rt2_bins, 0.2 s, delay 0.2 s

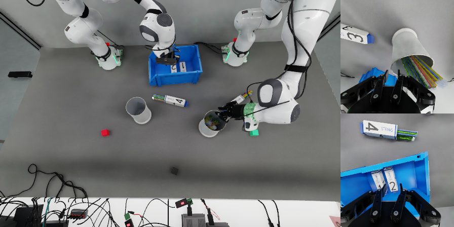R 156 0 163, -12 3 -99, -14 -99 -1, 46. L 515 290 181, -33 -52 -79, 82 -58 4, 34. Camera 801 35 941, -34 -4 -94, 0 100 -4

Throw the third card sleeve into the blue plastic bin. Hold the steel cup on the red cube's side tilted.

0 161 101 138 139 152 88 123 110 155 123 149 119 169 68
